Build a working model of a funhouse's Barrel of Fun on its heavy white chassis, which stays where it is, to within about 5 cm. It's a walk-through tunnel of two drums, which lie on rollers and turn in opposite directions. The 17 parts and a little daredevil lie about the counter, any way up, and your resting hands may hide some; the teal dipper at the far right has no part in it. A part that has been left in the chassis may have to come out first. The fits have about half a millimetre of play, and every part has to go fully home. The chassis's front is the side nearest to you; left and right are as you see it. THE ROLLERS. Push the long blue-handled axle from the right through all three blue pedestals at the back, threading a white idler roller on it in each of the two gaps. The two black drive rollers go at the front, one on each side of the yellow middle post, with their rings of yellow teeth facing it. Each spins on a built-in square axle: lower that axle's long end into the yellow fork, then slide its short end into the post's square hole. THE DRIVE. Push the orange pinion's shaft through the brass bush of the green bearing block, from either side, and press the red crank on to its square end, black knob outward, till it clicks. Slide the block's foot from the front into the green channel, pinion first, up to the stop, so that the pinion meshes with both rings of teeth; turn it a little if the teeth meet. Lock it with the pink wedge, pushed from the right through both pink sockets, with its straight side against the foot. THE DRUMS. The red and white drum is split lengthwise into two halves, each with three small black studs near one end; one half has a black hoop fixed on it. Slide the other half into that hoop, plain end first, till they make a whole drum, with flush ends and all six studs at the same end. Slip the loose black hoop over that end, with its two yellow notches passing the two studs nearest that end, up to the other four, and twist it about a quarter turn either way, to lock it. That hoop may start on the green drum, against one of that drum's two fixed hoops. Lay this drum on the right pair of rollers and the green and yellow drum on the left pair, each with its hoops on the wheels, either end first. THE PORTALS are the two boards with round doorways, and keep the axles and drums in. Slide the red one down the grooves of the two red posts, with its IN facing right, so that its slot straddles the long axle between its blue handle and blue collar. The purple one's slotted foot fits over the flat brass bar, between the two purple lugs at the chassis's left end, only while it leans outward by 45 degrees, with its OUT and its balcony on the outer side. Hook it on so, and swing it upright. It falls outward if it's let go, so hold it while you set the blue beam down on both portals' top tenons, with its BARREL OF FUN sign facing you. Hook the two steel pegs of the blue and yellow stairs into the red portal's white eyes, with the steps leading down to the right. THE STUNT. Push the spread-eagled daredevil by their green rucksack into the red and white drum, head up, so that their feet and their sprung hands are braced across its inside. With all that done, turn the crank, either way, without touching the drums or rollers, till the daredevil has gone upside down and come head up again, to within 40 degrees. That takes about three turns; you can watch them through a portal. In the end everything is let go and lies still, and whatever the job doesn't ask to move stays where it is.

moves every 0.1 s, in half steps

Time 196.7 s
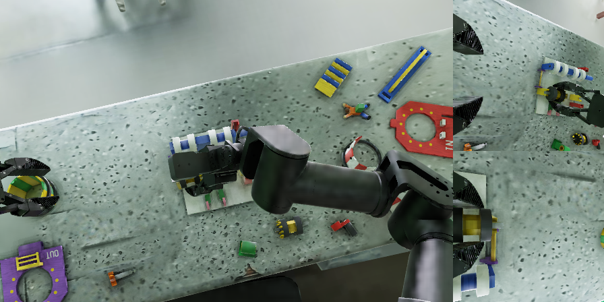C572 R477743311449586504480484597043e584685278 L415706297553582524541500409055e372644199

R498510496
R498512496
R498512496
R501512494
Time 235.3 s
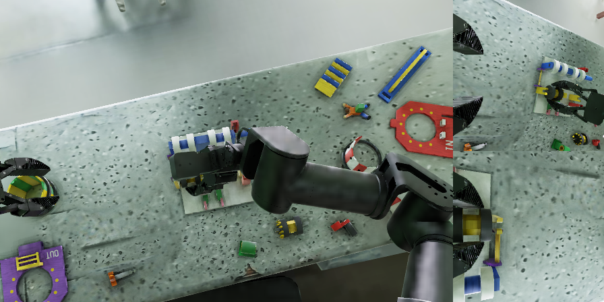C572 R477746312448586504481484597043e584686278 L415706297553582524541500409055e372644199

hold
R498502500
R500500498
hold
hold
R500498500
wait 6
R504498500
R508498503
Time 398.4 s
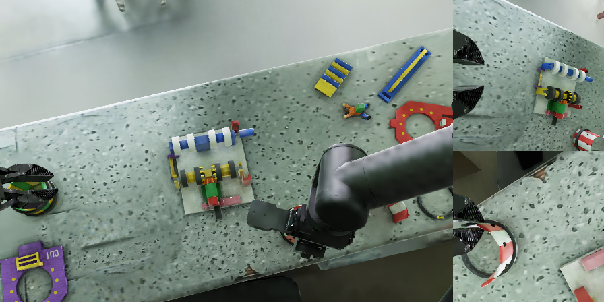C572 R541742273502600501528499596005e593616283 L415706298552582523541500409026e372644199

R500500500
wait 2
R500496500
R500494500
R500496502
hold
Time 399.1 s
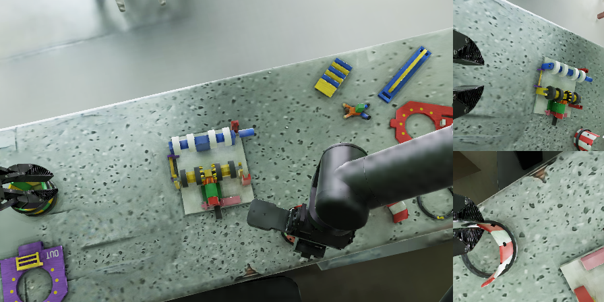C572 R542741274502600501528499596005e593616283 L415706298552582523541500409026e372644199

hold
hold
R500498500500500500521
R500498500500500500521
R500500500500500500517
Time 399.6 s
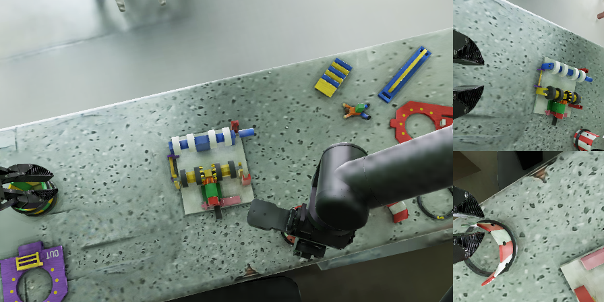C572 R542741274502600501528499596020e593616283 L415706298552582523541500409026e372644199

R500500500500500500507
hold
hold
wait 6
R500456500
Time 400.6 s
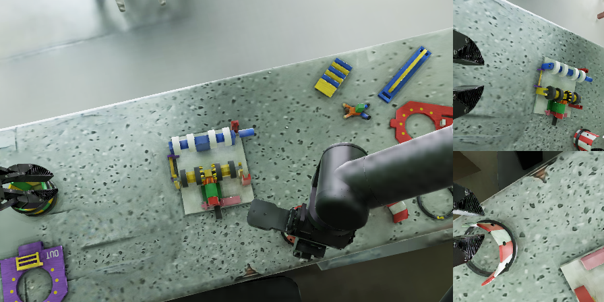C572 R542740273502600500528499596024e594614281 L415706298552582523541500409026e372644199

R502412500
R508396521504488502500
R519398532504478502500
R509430553504478502500e538490465
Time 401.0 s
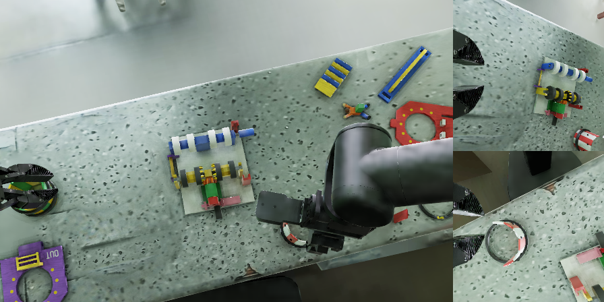C572 R545721276502600499518500598024e600605272 L415706298552582523541500409026e372644199

R495462572504478502500e517512496
R490482557502484502500
R489492555502486502500
R488498563500484500500
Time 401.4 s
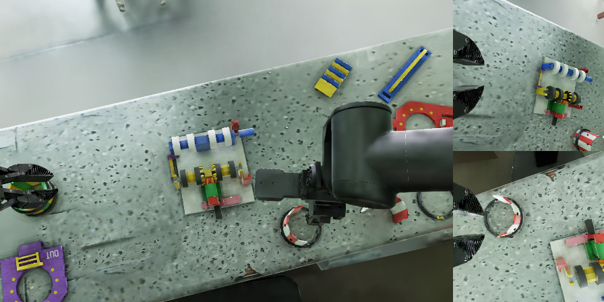C572 R544717289501600501505499600024e601607272 L415706298552582523541500409026e372644199

R487500567498486500500
R502502562498482500500
R514502560500478502500
R543504534498480502500e551528475
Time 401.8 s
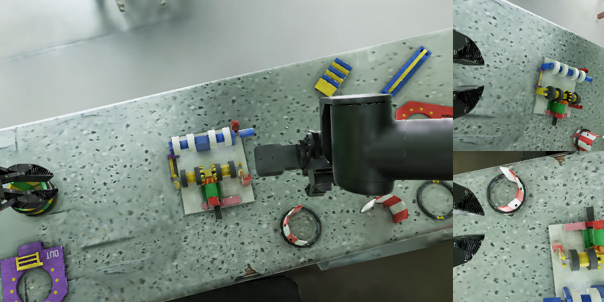C572 R545717303501600501489499599024e603610272 L415706298552582523541500409026e372644199

R565502514498482500500e569530454
R541504496498492500500
R542502486500494500500
R558500484500488500500
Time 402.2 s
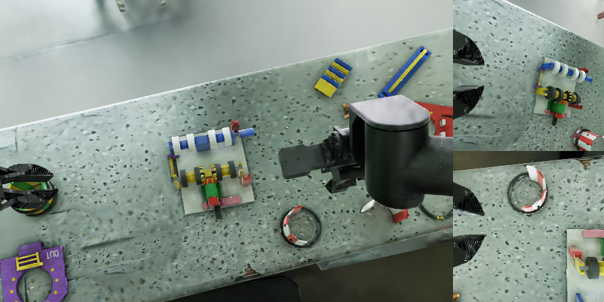C572 R556717303502600502480499598024e613614264 L415706298552582523541500409026e372644199

R569502477498490502500
R542502484
R542502484500494502500
R558500484500488500500
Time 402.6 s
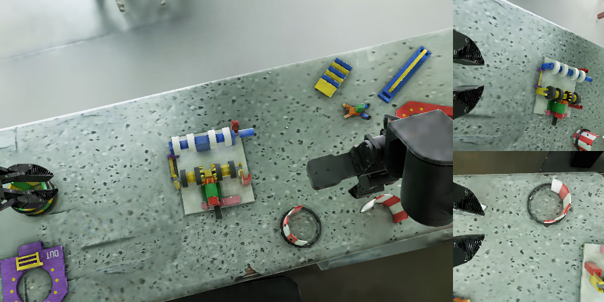C572 R567717300502600501473499596024e624621252 L415706298552582523541500409026e372644199

R550504483496492500500e563636428
R523500494e540618462
R497504494e515564485
R496502498
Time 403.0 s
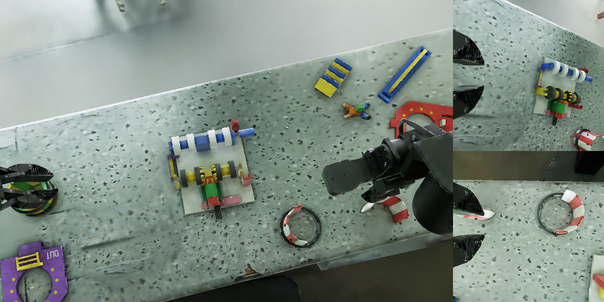C572 R572717299502600500471500596024e631636245 L415706298552582523541500409026e372644199

hold
hold
hold
hold
R514514499500496500500
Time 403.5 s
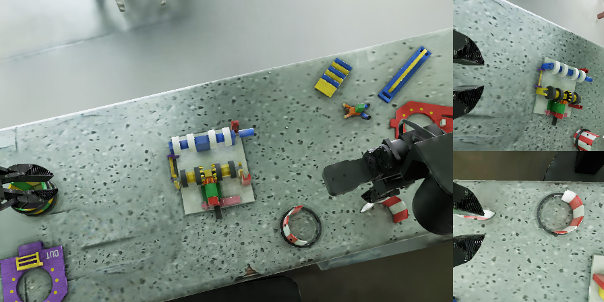C572 R573717299503600501470500595024e631639243 L415706298552582523541500409026e372644199

R530526499500490500500
R529540489497490508500e505642426
R542544486497494506500
R541534496500492500500
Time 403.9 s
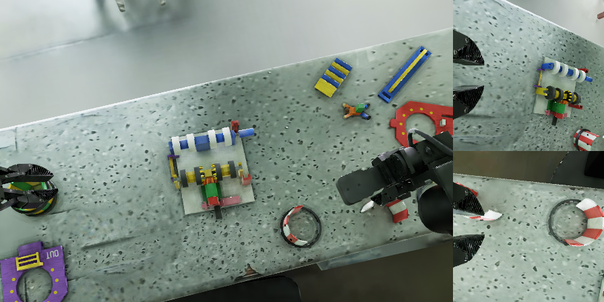C572 R579724299501600501462500593024e632661232 L415706298552582523541500409026e372644199

R531530495498494502500e503506470
R526522497498494500500e504490480
R518512498
R512510499
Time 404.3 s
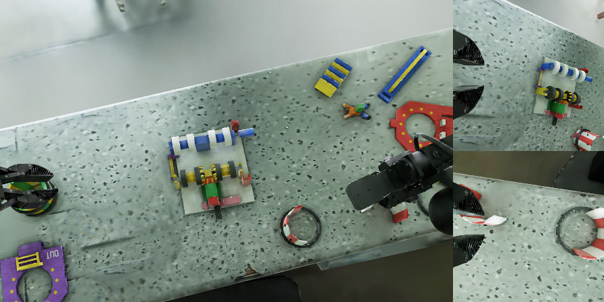C572 R583728298501600500459500591024e632662228 L415706298552582523541500409026e372644199

R512510499500496500500
R514512499
R514512501500498502500e505484492
R512510499500496502500e505480492
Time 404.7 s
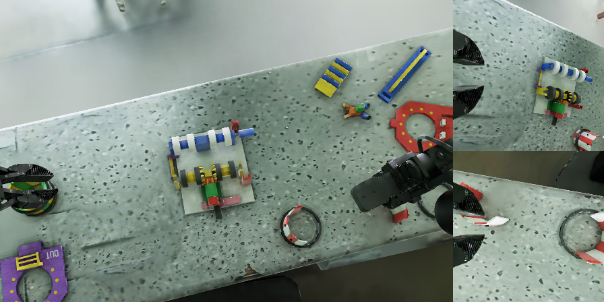C572 R586730298500600500457500590024e633661226 L415706298552582523541500409026e372644199

R516510498
R510508499
R506504501
hold
